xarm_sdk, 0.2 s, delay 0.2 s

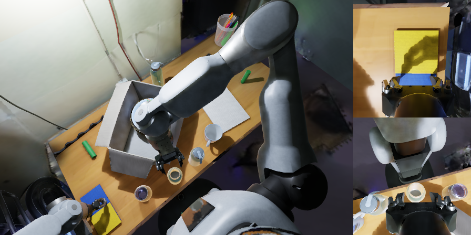R 227 -36 210, -40 10 -91, 26 97 -1, 63. L 331 326 16, 2 -1 -100, 1 100 -1, 74. Camera 147 11 963, 30 -25 -92, -63 -77 0
right.set_servo_cartesian([227.1, -36.1, 210.5, -179.5, -24.4, 164.6])
right.set_gripper_position(527)
left.set_servo_cartesian([331.3, 326.5, 15.7, -179.6, 1.4, 179.2])
left.set_gripper_position(622)

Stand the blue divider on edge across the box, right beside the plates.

right.set_servo_cartesian([227.2, -35.9, 210.7, -179.5, -24.4, 164.6])
right.set_gripper_position(532)
left.set_servo_cartesian([316.0, 326.2, 17.1, -179.7, 0.4, 179.3])
left.set_gripper_position(616)
